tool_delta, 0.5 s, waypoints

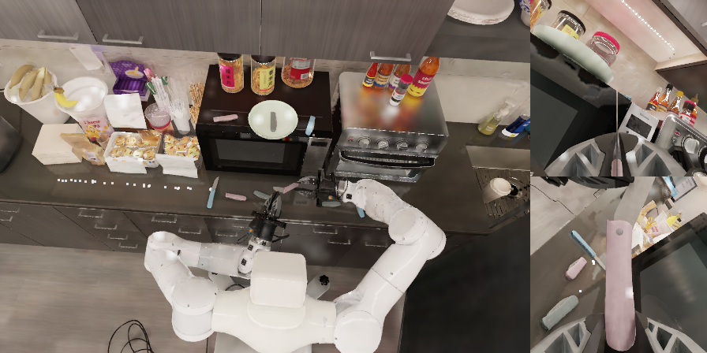R 144 1047 562, -93 26 27, -3 -76 65, 19. L 67 998 498, 30 -42 85, 74 -46 -49, 1. Camera 1216, 2 87 50, 100 -2 0

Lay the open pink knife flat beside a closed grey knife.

R501480500494500523481 L497499496500513500499
